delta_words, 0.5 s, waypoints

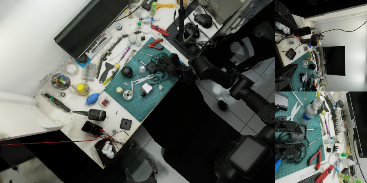R 132 1370 313, -57 73 37, 68 17 71, 28. L -16 1223 -228, -53 27 80, 84 3 55, 108. Camera 1434, 0 99 10, 100 0 0

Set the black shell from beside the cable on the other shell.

R left 14 down 34 away 13 cw 3 open 1
